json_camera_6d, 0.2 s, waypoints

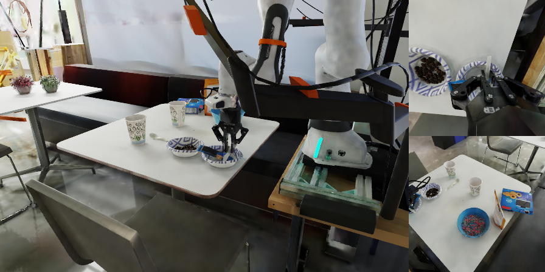R 93 48 999, 0 92 38, 93 14 -34, 19. Camera 464, 0 -93 -38
{"arm": {"position": [0.093, 0.048, 0.999], "rotation": [0.363, -0.358, 0.860, 0.932, 0.137, -0.336], "gripper": 0.019}}

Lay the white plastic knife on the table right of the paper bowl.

{"arm": {"position": [0.094, 0.049, 1.000], "rotation": [0.364, -0.353, 0.862, 0.931, 0.138, -0.337], "gripper": 0.000}}
